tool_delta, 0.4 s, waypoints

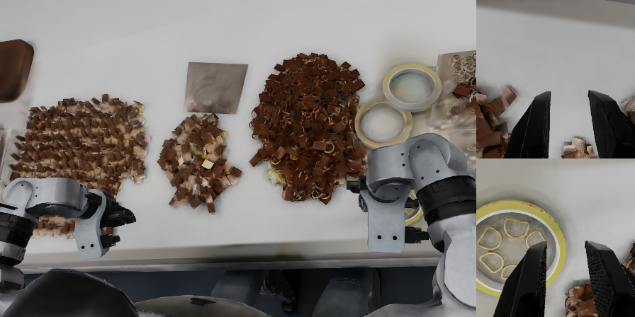R -7 660 89, -17 98 -13, -99 -16 6, 24. L -485 618 75, 2 99 -15, -99 0 -15, 24. Camera 705, -35 90 27, 93 36 0

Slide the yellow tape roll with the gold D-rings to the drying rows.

R503499501499501502499 L500500500500500500499
